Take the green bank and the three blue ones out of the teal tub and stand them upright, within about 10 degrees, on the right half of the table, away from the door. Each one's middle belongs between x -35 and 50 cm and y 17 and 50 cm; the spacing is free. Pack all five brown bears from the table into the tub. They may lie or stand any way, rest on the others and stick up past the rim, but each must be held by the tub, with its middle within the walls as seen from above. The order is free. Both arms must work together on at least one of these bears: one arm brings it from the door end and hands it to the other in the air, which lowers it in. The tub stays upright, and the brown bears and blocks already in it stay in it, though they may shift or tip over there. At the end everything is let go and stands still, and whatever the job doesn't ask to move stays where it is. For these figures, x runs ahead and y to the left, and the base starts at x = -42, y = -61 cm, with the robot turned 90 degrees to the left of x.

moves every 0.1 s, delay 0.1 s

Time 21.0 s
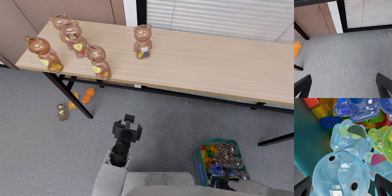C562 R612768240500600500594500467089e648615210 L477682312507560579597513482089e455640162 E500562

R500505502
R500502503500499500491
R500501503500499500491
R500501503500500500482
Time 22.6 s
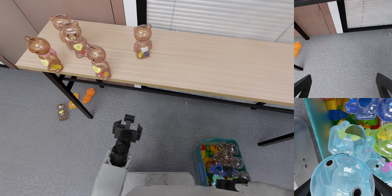C562 R611747239502600498600498499075e659600212 L477682312507560579597513482089e455640162 E500562

R505447509499467498490
R507445511499468498490
R510444514499471499490
R510444515499474500490
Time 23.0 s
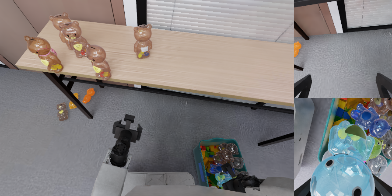C562 R611726242505600498589497546075e667584214 L477682312507560579597513482089e455640162 E500562

R512444518499478500490
R513444520498481500490
R514443523498484500490
R514443526499485500490
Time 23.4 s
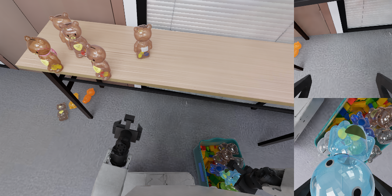C562 R614704247504600494570501572075e672567214 L477682312507560579597513482089e455640162 E500562

R514441528500484501490
R515441525499484501490
R516439524499484501490
R516438525499483501490
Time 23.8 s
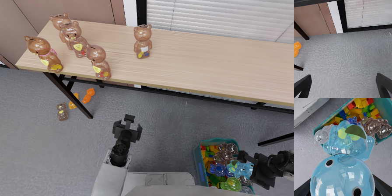C562 R618680257502600492550506586075e674549211 L477682312507560579597513482089e455640162 E500562

R515436526499483501490
R515436526499482501490
R515436525498482501490
R515436524498482501490
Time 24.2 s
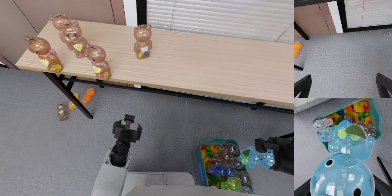C562 R622654268501599489526510596075e674532207 L477682312507560579597513482089e455640162 E500562

R515437525498482501490
R515437525498482501490
R518440529499482501490
R523444532500481500490
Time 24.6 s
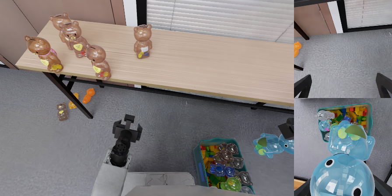C562 R626628278501599485498515599075e671519205 L477682312507560579597513482089e455640162 E500562

R529451538501481499490
R531457541502482499490
R535469544503483499490
R536478546503483499490
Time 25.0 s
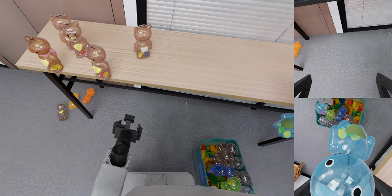C562 R638607294506599488471513595075e670516206 L477682312507560579597513482089e455640162 E500562

R538490546504485499490
R539498546505487499490e506524519
R540508542504488499490
R540515540504489499490
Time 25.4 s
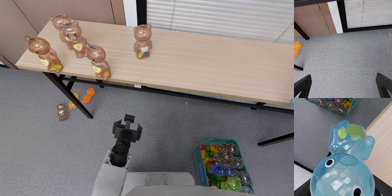C562 R654599314511599498451507587075e672524212 L477682312507560579597513482089e455640162 E500562

R537518541505490499490
R535519540505490499490
R527525532504492500490
R519532523503495501490
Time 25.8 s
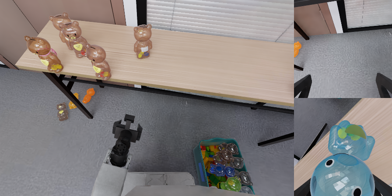C562 R671602331515599508438503579075e674539219 L477682312507560579597513482089e455640162 E500562

R508533511501497501490
R501532504
R499525499
R499518499
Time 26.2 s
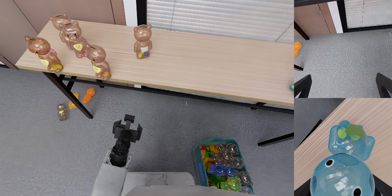C562 R674613336513599510435501576075e674549223 L477682312507560579597513482089e455640162 E500562

R501509499
R501507498
R501505498
R501506498
R501506498
R501504498
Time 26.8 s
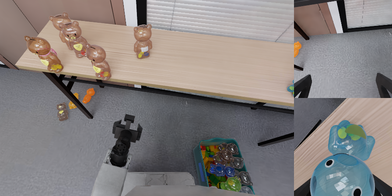C562 R674614337513599511435501576075e674550223 L477682312507560579597513482089e455640162 E500562

R501504498
R501504499
R500504499
R500503499
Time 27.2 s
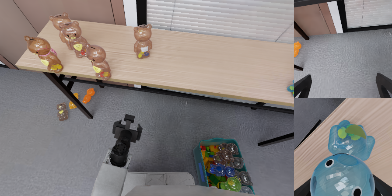C562 R674614337513599511435500576075e674550223 L477682312507560579597513482089e455640162 E500562

R500503499
R500503499
R500503499
R501503499500500502490
R503502499500500503490
R505502499499500504490
R505501499499500504490
R502501500500500503516
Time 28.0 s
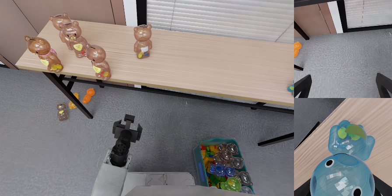C562 R675615337509599511435497576075e674550223 L477682312507560579597513482089e455640162 E500562

R500500500500500501516
R499499500500500500512
R499496502
R499496502
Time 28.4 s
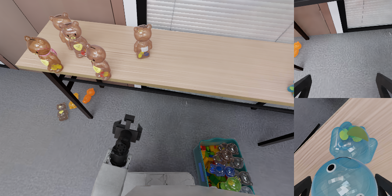C562 R676616336508599510435498576089e674550223 L477682312507560579597513482089e455640162 E500562

R499496502
R499497502
R500498501
R500498501
R500497501
R499495500
R499492499
R499489499
R499477498
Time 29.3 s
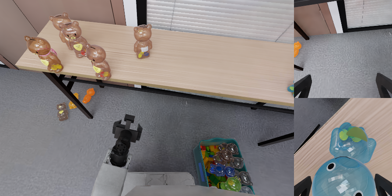C562 R675615335508599509435498576089e674549222 L477682312507560579597513482089e455640162 E500562

R498467497
R497456494500501500500
R497452490
R495466480497504501500
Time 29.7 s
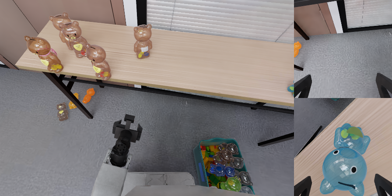C562 R674603333506600508436498576089e674542220 L477682312507560579597513482089e455640162 E500562

R494481470494507502500
R492493462492509503500
R490496457491509504500
R489493455491510504500e489451479
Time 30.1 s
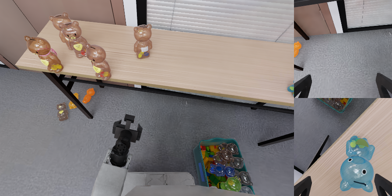C562 R669597320501600498443503582089e673527214 L477682312507560579597513482089e455640162 E500562

R490490454491511504500e487450478
R488494446490513504500
R487498441489513505500
R484507437488513506500
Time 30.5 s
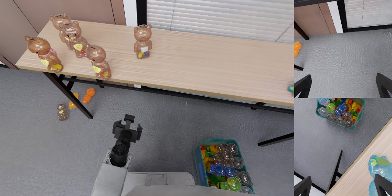C562 R664595299492598483457512590089e668509205 L477682312507560579597513482089e455640162 E500562

R482510439489513505500
R481522440491512504500e483471480
R483532442493511504500e486477484
R484544448495508503500
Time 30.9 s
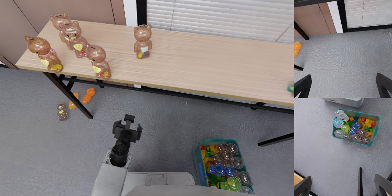C562 R657603275480594472472522594089e663498197 L477682312507560579597513482089e455640162 E500562

R486552454497506502500
R485561465499503501500
R486566471501501500500
R486571475502500500500
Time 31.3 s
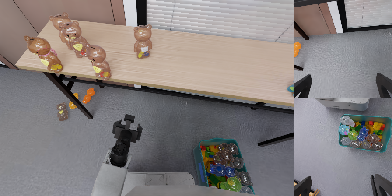C562 R653624258477593472480524595089e662499195 L477682312507560579597513482089e455640162 E500562

R486571475502500500500
R487572476502500500500e516535520
R488572477502500500500e515539521
R490571474501500499500
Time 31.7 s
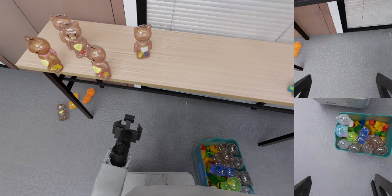C562 R649652249478595477480519596089e668511200 L477682312507560579597513482089e455640162 E500562

R489569474501500499500
R488566477502500500500
R489564479502500500500
R490562479502500499500
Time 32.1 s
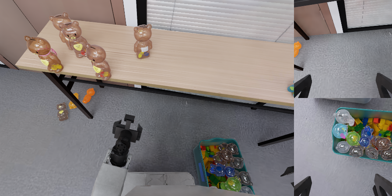C562 R646678240479596481481515597089e673528205 L477682312507560579597513482089e455640162 E500562

R489561478502500499500
R489559478502500500500
R490558479502500500500
R491557480
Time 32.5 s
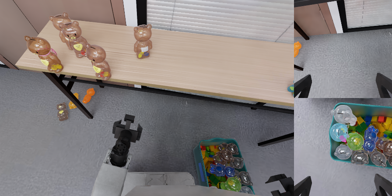C562 R643701233481597485481511598089e674547209 L477682312507560579597513482089e455640162 E500562

R490556481501500499500
R489555483
R488554483501500500500
R489553485
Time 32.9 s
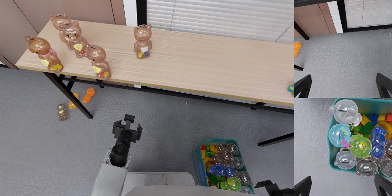C562 R641722228482598487482509598089e672565210 L477682312507560579597513482089e455640162 E500562

R489552485
R489551487
R488550489501500500500
R488540491
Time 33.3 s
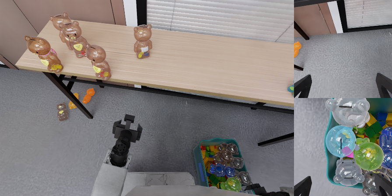C562 R639742224484598489482509598089e667583211 L477682312507560579597513482089e455640162 E500562

R489531491
R494517494
R498507496
R503501497
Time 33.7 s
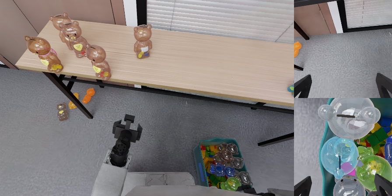C562 R634753222482598489482508598089e663593211 L477682312507560579597513482089e455640162 E500562

R504501497
R503501497
R501501498
hold
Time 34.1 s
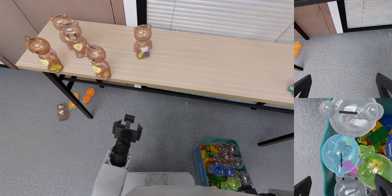C562 R635753222483598489482508598089e663594211 L477682312507560579597513482089e455640162 E500562

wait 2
R498512498
R497523496
R494532494
R484535493
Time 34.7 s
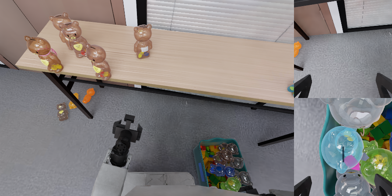C562 R639757221485598489482508598089e661597211 L477682312507560579597513482089e455640162 E500562

R483532495
R487528497
R493523498
R495519498
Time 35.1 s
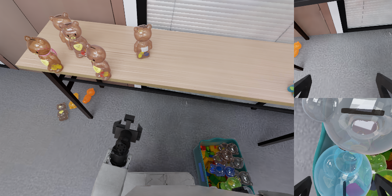C562 R633769219483598489482508598089e654607211 L477682312507560579597513482089e455640162 E500562

R497511498
R497505499
R499503499499500500491
R499503499499500500491
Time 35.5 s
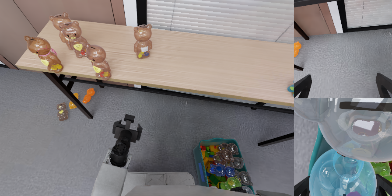C562 R633771219482598488482508598088e652611211 L477682312507560579597513482089e455640162 E500562

R499503500500500500482
R499502499500499500482
R499502499500499500482
R499502499500500500491
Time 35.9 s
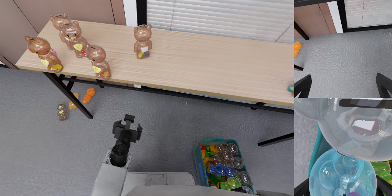C562 R633772219482598489482508598082e652611211 L477682312507560579597513482089e455640162 E500562

R499502499500500500491
R499488499500500500491
R499474499
R499461499
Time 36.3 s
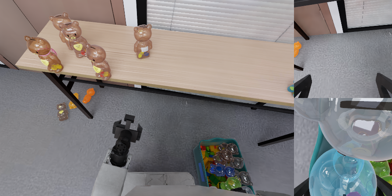C562 R632771219483598489482508598082e652610211 L477682312507560579597513482089e455640162 E500562

R509455500
R511452501
R507451500
R504450502
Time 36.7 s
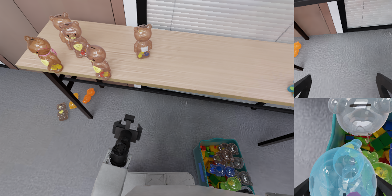C562 R631752218482598489481507598082e663593210 L477682312507560579597513482089e455640162 E500562

R503450502
R503448508499501499490
R502447512
R498445518499503500490
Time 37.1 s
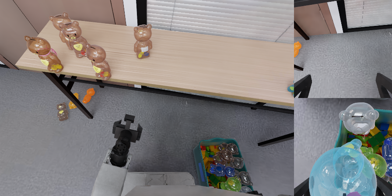C562 R631733217482598487482509598082e670576209 L477682312507560579597513482089e455640162 E500562

R496444522498505500490
R493441535499506500490
R491438543500506501490
R489436546499507501490
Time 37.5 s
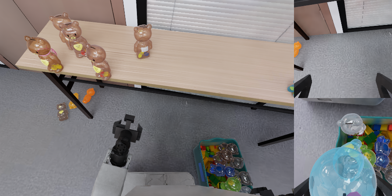C562 R627710224481597484489514598082e673558209 L477682312507560579597513482089e455640162 E500562

R489436545498508500490
R487436545498508500490
R486436544499507501490
R486436544499507501490
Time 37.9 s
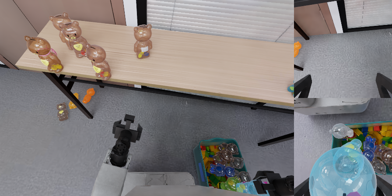C562 R621686240478596482500518598082e674542209 L477682312507560579597513482089e455640162 E500562

R486436543498508500490
R486436544498508500490
R485436544499507501490
R485436543499507501490
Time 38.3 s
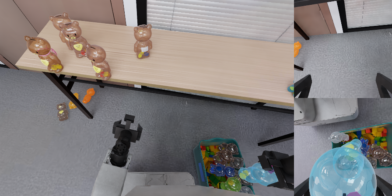C562 R615661256476595480511523597082e673531207 L477682312507560579597513482089e455640162 E500562

R485436542499507501490
R484436542499507501490
R484436541498508500490
R486438543499508500490
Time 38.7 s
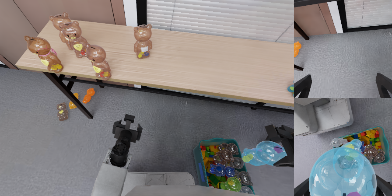C562 R609635272473594479522528594082e673527206 L477682312507560579597513482089e455640162 E500562

R488441545500507501490
R496447549501507502490
R504452553502508501490e502516521
R515462556503507499490e502518523
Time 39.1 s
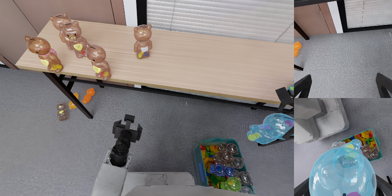C562 R607612290471594481533528590082e674531210 L477682312507560579597513482089e455640162 E500562

R523473554503506499490
R531494548502506499490
R533499548503505499490
R537502547505504499490
